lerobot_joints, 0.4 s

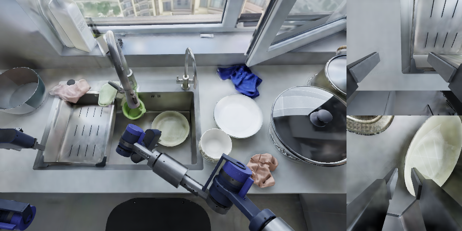R joints 149 -107 -139 -35 8 89 4, 495 -5 50, 36 -26 -90, 72 -53 44, 24. L joints 58 82 -93 -110 -12 140 -18, 415 483 250, 2 0 -100, 0 -100 0, 90. Camera 227 -117 965, 42 3 -91, 1 -100 -3
{"right_j1.pos": 148.6, "right_j2.pos": -107.0, "right_j3.pos": -139.2, "right_j4.pos": -35.3, "right_j5.pos": 8.0, "right_j6.pos": 89.3, "right_j7.pos": 4.0, "right_grip.pos": 26, "left_j1.pos": 58.3, "left_j2.pos": 81.6, "left_j3.pos": -92.6, "left_j4.pos": -109.5, "left_j5.pos": -11.7, "left_j6.pos": 139.5, "left_j7.pos": -18.1, "left_grip.pos": 100}

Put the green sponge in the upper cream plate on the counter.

{"right_j1.pos": 149.2, "right_j2.pos": -105.8, "right_j3.pos": -138.3, "right_j4.pos": -42.1, "right_j5.pos": 8.0, "right_j6.pos": 96.1, "right_j7.pos": 3.5, "right_grip.pos": 27, "left_j1.pos": 56.8, "left_j2.pos": 86.5, "left_j3.pos": -96.2, "left_j4.pos": -110.4, "left_j5.pos": -10.3, "left_j6.pos": 134.8, "left_j7.pos": -24.6, "left_grip.pos": 87}
